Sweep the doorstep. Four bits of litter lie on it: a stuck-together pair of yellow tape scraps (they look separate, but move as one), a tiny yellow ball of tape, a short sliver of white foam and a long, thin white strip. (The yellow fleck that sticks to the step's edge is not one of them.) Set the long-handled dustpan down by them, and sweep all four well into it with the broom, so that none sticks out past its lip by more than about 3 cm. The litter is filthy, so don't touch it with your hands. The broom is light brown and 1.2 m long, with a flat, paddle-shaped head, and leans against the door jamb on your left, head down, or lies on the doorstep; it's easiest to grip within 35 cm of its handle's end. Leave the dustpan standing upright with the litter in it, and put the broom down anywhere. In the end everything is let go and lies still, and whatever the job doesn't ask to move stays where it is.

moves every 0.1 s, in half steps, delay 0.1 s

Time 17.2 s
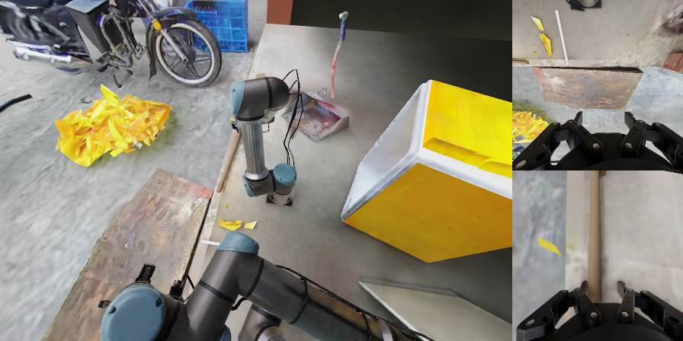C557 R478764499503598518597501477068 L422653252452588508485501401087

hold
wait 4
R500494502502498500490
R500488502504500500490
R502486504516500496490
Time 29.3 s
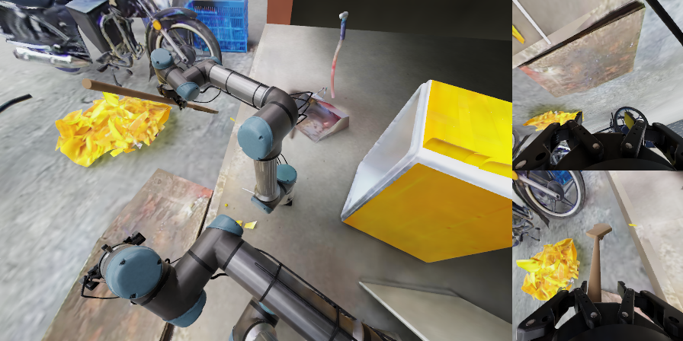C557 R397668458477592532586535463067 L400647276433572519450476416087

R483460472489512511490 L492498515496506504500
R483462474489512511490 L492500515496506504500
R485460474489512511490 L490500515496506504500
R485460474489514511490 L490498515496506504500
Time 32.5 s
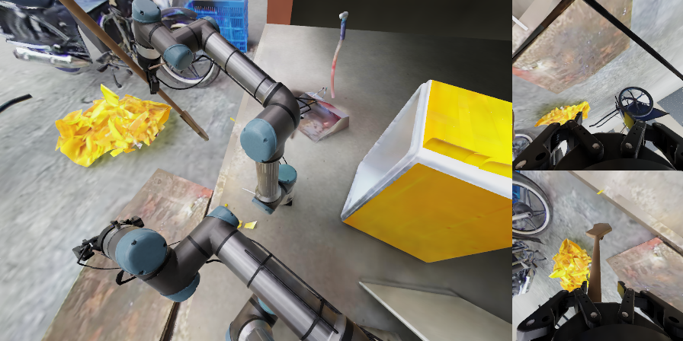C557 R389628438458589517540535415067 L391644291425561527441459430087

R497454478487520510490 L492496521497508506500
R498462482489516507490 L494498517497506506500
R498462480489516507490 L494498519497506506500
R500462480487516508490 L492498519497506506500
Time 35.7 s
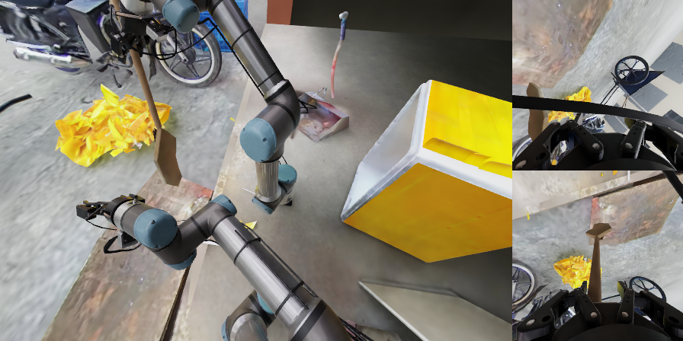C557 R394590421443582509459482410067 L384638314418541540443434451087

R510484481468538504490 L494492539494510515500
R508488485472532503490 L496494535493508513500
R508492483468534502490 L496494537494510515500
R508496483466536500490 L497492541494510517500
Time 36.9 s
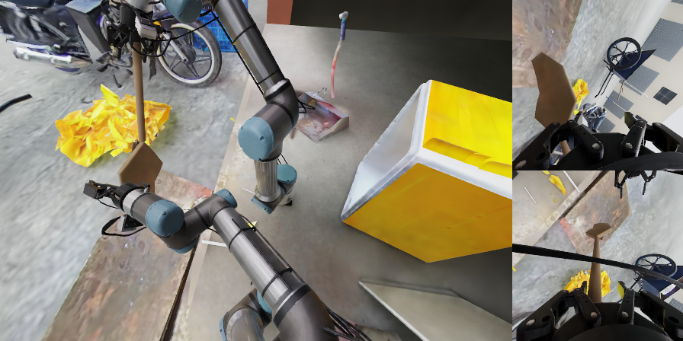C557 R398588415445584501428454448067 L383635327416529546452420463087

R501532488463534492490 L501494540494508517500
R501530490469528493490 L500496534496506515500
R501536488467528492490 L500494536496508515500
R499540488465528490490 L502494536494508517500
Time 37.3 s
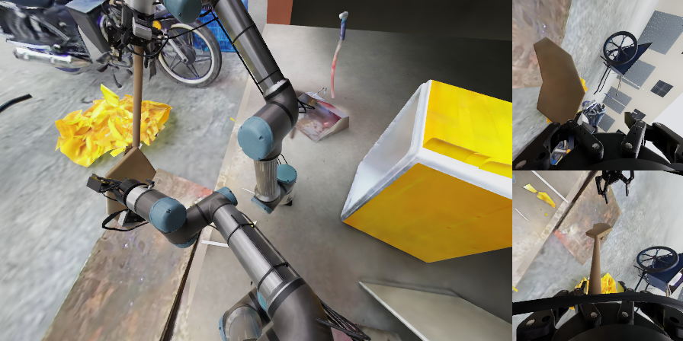C557 R398591414447585497421450465067 L383634331416524549456417466087

R499538488467526490490 L502496534496506515500
R498540486467526490490 L502494534494506515500
R497544488464526488490 L502494536496506515500
R497546488466526488490 L502494534496506515500
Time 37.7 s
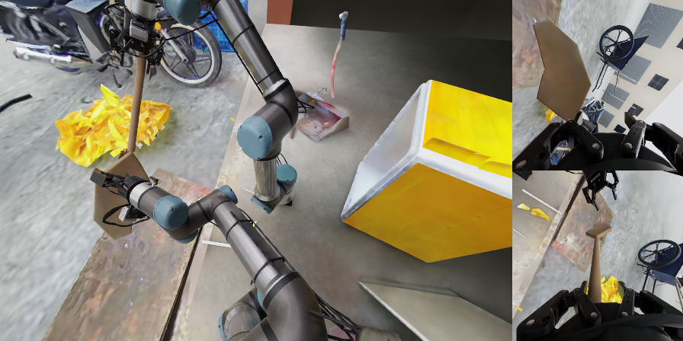C557 R398595413450586492416449479067 L383634335416520550460414469087

R496548486464526486490 L502494536496506517500
R496548486464524486490 L502494536496506517500
R496550486464524486490 L502494536496506517500
R497540488471518489490 L501496528495504513500
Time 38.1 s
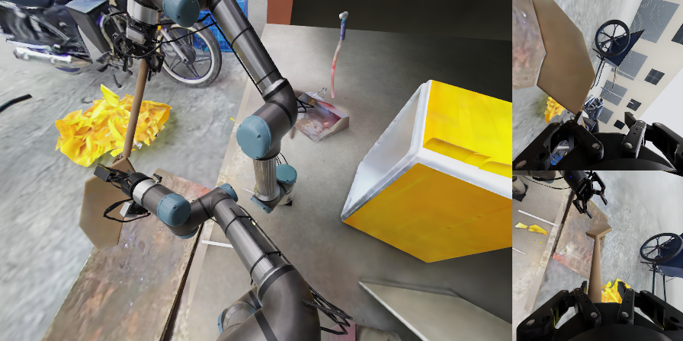C557 R398601411453587484412452498067 L384633339416516552466410472087

R497540488471518489490 L501496528495504513500
R496542486471518489490 L503496528495504513500
R496544486468520488490 L503496530496504515500
R497538488473516489490 L503496526497504512500
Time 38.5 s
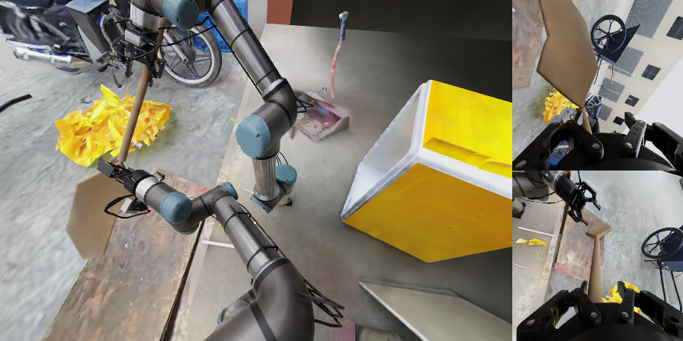C557 R398605410456587477410457511067 L384633343416512554470408474087

R496540486473516489490 L503496528497504512500
R496542486471516489490 L501496528497504512500
R496546484468518488490 L502496532496504515500
R496538486473516489490 L501498526497504512500
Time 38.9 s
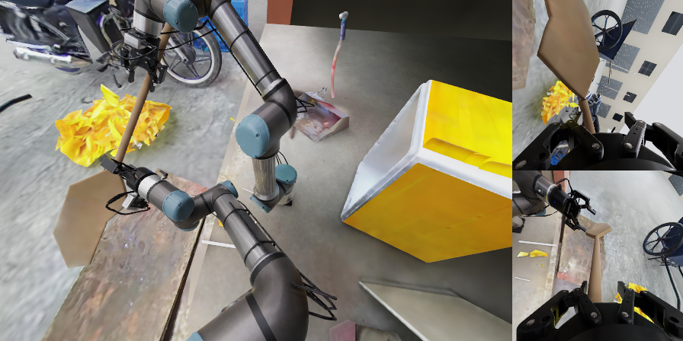C557 R398610409458586470410463522067 L384632346417508555475406476087

R496536484471516489490 L501498528497504512500
R496534484471516489490 L501498528497504512500
R496534484471514489490 L501498528497504512500
R496534484471514491490 L503498528497502512500
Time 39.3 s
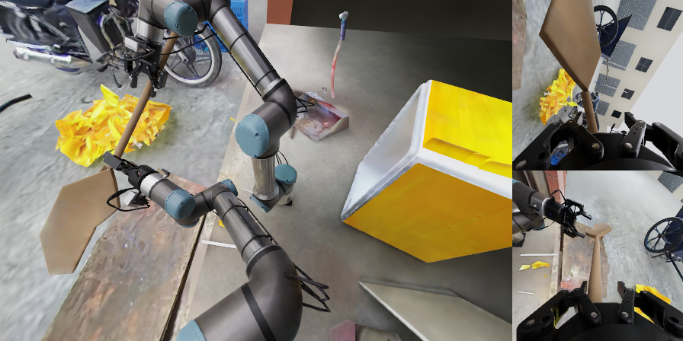C557 R398615407459584463410470532067 L384632349417504556479405477087

R496532486473514491490 L501500526497502512500
R496530486473514491490 L501500524497502510500
R497528488475512493490 L501500522497502510500
R497524488475512493490 L501500522497502510500
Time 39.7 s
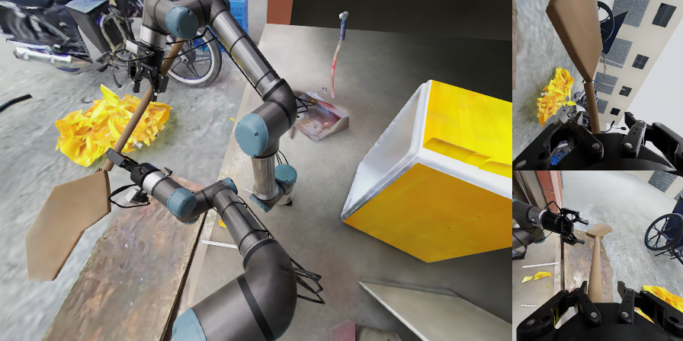C557 R397618406460581456411478540067 L385632352418501557484404479087

R497522488477510495490 L500500520497502508500
R497518490481508494490 L500500518499502508500
R497518490481508496490 L500500516499502506500
R497516490483508496490 L500500514499500506500
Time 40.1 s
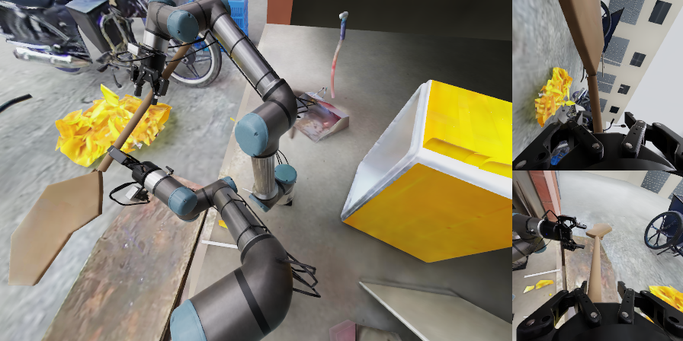C557 R397621405460577451413484546067 L385632355418499558487403480087

R497516492483508496490 L500500514
R497514492485508496490 L499500512498500504500
R497512492485506496490 L499500510498500504500
R497510492487506495490 L499500510
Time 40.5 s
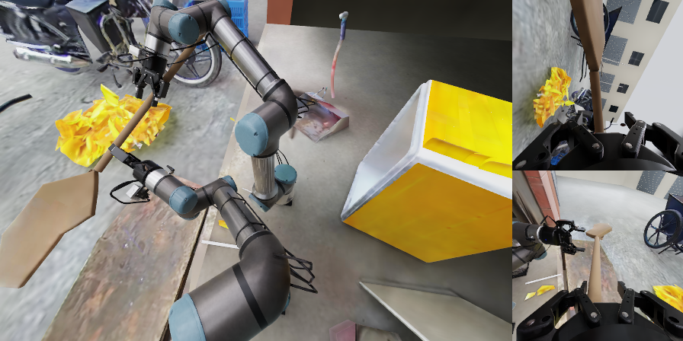C557 R397623404460575447414488549067 L385632356418497558489403480087

R497510494488506497490 L501500510498502504500
R497510494488506497490 L501500510
R498508496490504497490 L501500508
R497506494490504499490 L501500508500500504500
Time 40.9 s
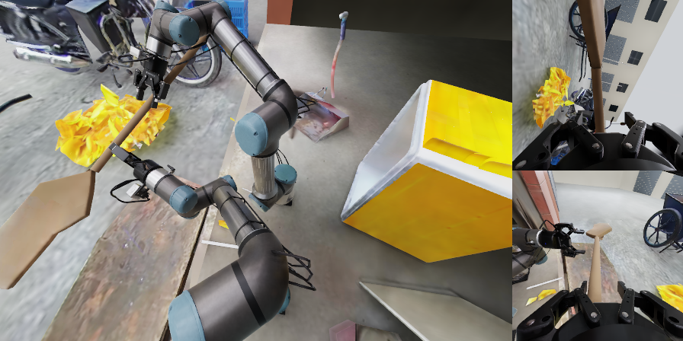C557 R397624403460573445415492552067 L385632357419496558491402481087

R497506494490504499490 L499500508
R497508494490504499490 L499500508500500504500
R497508494490504497490 L499500508
R497508494490504497490 L499500508498500504500
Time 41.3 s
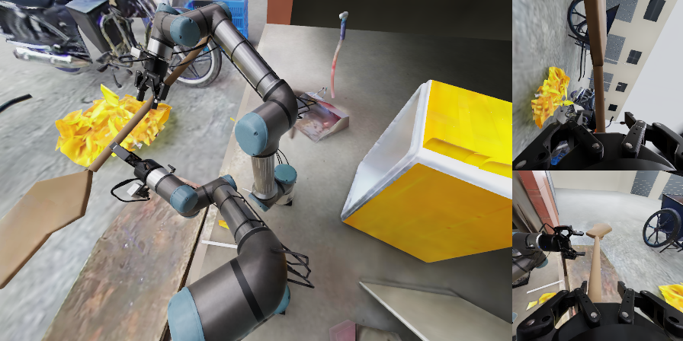C557 R397625403459571443416494554067 L385632358419495558492402481087

R498508496490504497490 L499500508
R498506496492504497490 L499500508
R498508496490504497490 L499500508498502504500
R496508496490504497490 L499500508
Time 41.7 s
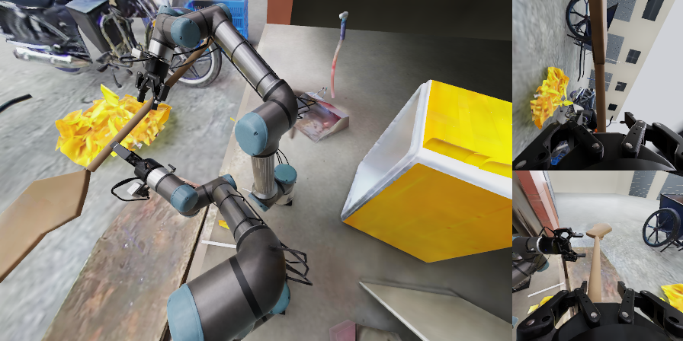C557 R397626402459570441417497555067 L384632359419494558493402481087

R496506496492504499490 L501500506
R496506498494502499490
R498504498
hold
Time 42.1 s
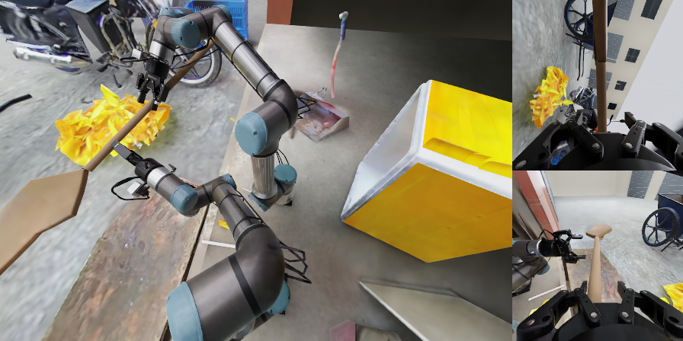C557 R396626402459568440417500556067 L385632360419494559494402482087

hold
hold
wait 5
L489500507500498500495
L480498514502498500495
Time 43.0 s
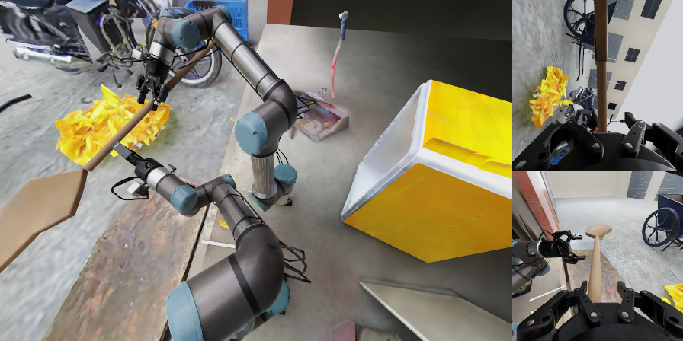C557 R396626402459568439417500556067 L385632360420494559495402482087

L476498517502498500495
L472498521502500500483
L472498521502500500486
L472498523502500500488
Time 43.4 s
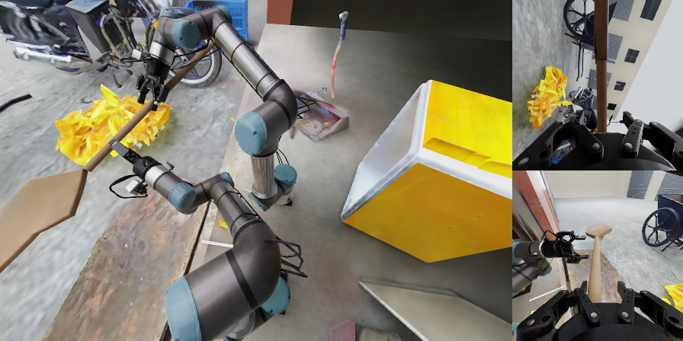C557 R396626402459568439417500556067 L382632361419493558495402481082

L472498523502500500488
L474498521502500500495
L476498519
L478498517
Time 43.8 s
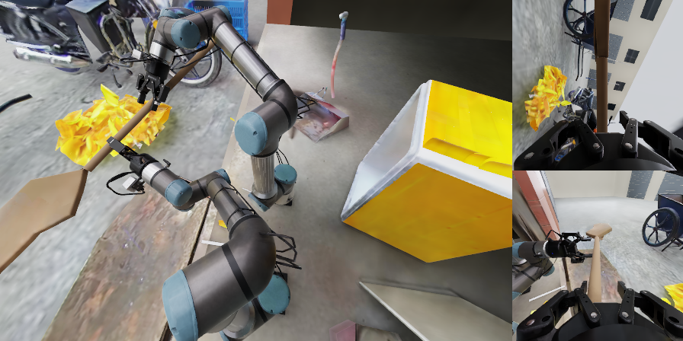C557 R396627402459568439417500556067 L379632364419493558495402480070

L480498516
L481498514
L483498514
L485498512
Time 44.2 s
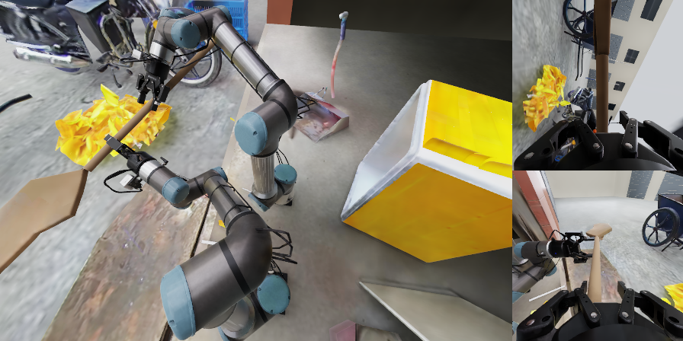C557 R396627402459568439417500556067 L376631366419492558495402480070

L487500512
L489500509500500500495
L491500509502500500495
L491500507502500500495
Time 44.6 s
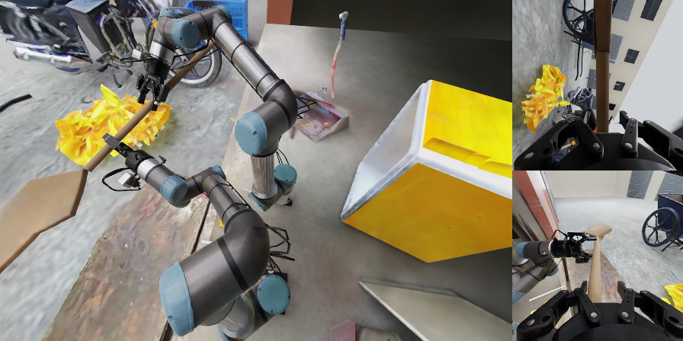C557 R396626402459568439417500556067 L375631367419492558495402480070

L493500507
L493498507
L493498507
L493498507
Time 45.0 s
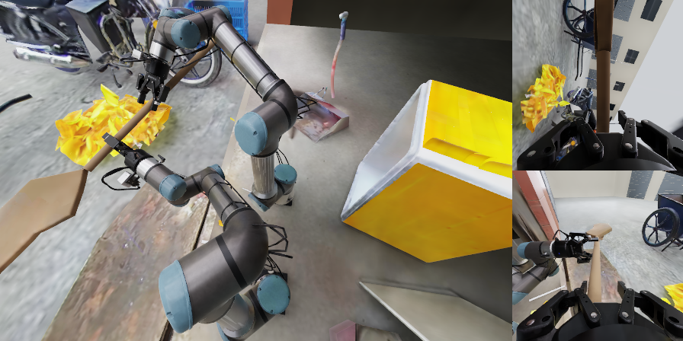C557 R396626402459568439417500556067 L374631368419492558495402479065

L493500507
L493500505
L493500505
L494500505
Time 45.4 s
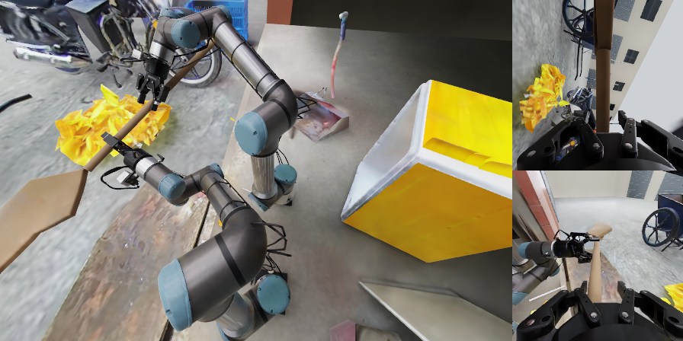C557 R396626402459568439417500556067 L373631369419492558495402479065

L494500505
L495500507
L495500507
L494502505500500500460
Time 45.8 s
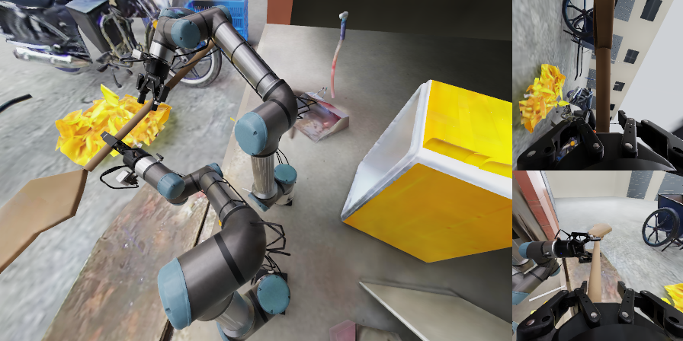C557 R396626402459568439417500556067 L372631369419492558495402479065

L496502502500500500460
L498502502500500500460
hold
L500500500500500500460
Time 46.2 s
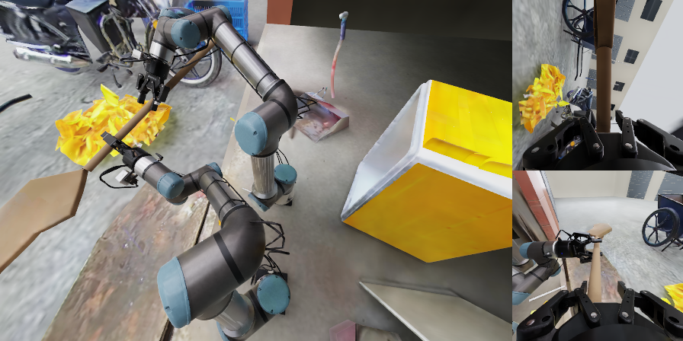C557 R396626402459568439417500556067 L371631370419492558495402479055

L500500500500500500461
L500498500500500500473
L500498500500500500473
L500498500500500500473
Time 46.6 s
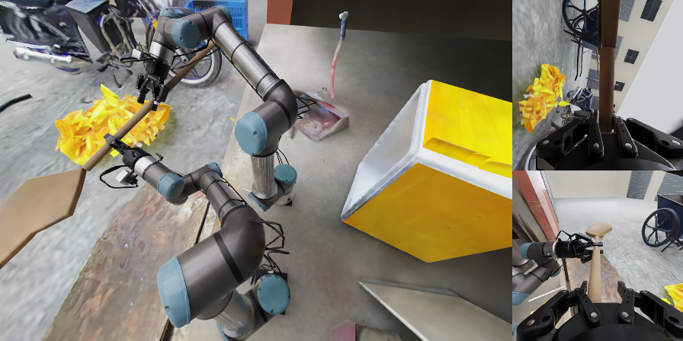C557 R396626402459568439417500556067 L371631370419492558495402479027

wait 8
R500502500500500500520
R500502500500500500520
R500502500500500500520
R500502500500500500520
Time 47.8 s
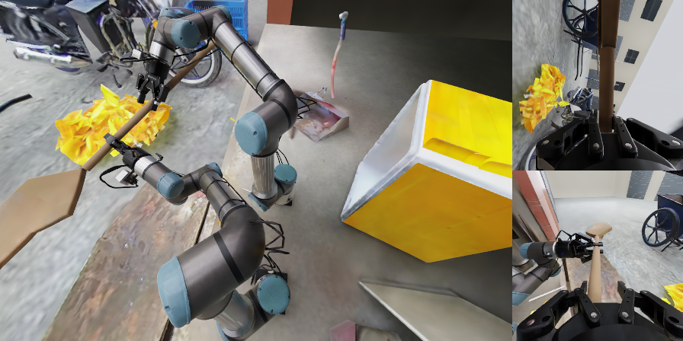C557 R396626402459568439417500556069 L371631370419492558495402479027

R500500500500500500517
hold
hold
hold
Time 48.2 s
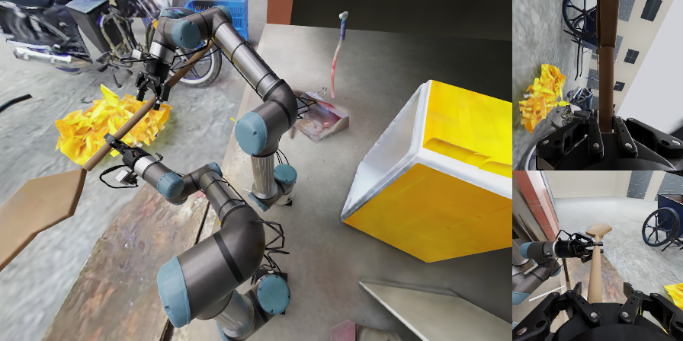C557 R396626402459568439417500556087 L371631370419492558495402479026

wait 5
R498490500
R498480500
R503452512504506504500
R507428523509510505500
R524400548517518510500
R536382568526524513500
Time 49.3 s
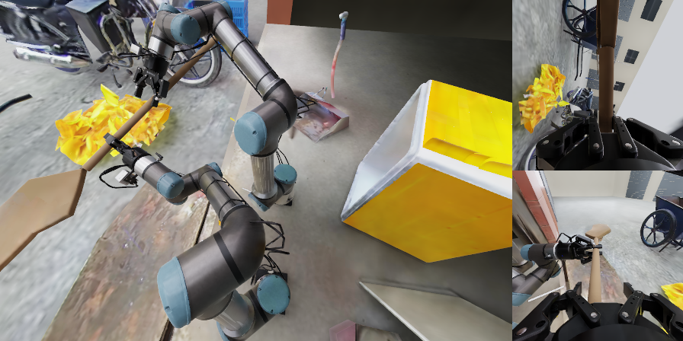C557 R396621403457568441418498558087 L371631370419492558495402479026

R554372584532530514500
R566368597538534518500
R578370602540538518500
R584372603542542517500
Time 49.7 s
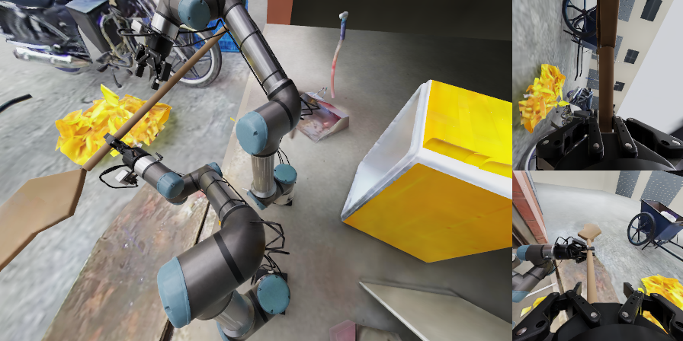C557 R402606412447572455426486566087 L371631370419492558495402479026

R592376600544542517500
R596380596544544517500
R601382589544544517500
R602384583544544517500
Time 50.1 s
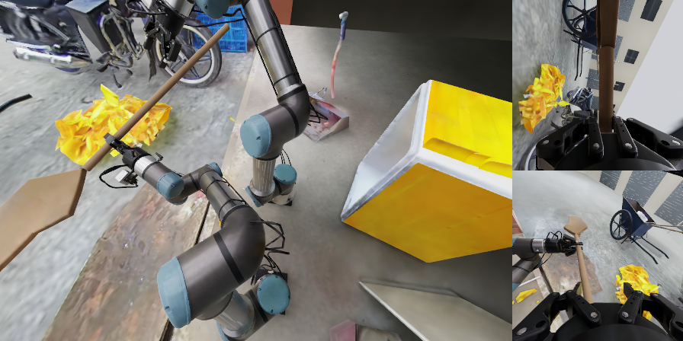C557 R412591425435573479440468573087 L371631370419492558495402479026

R605386574544544515500
R608388568544546515500
R610390560544546513500
R611390552544546513500
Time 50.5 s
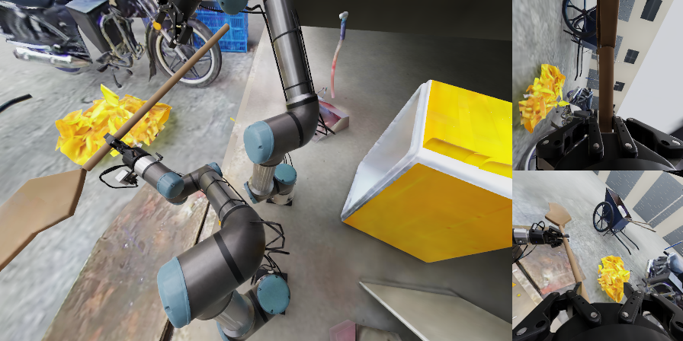C557 R423579433429571501454453575087 L371631370419492558495402479026

R612390544544546511500
R611392536544546511500
R604400526541542509500
R595408517537540510500
